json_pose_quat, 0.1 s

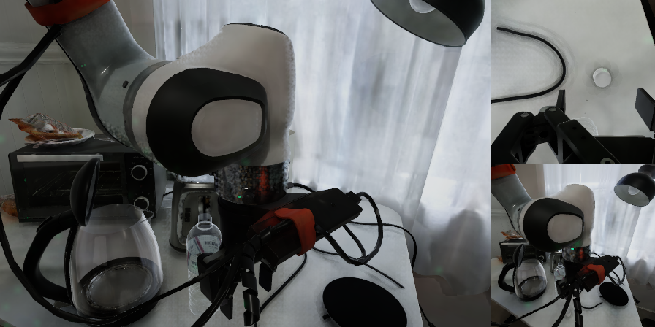R 367 -217 126, 3 -1 -100, -87 50 -3, 69. Camera 56 -310 440, 90 29 -33, 32 -95 4
{"arm": {"position": [0.367, -0.217, 0.126], "rotation": [0.010, -0.500, 0.866, -0.009], "gripper": 0.069}}

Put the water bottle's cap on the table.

{"arm": {"position": [0.356, -0.210, 0.126], "rotation": [-0.002, -0.496, 0.868, -0.002], "gripper": 0.070}}
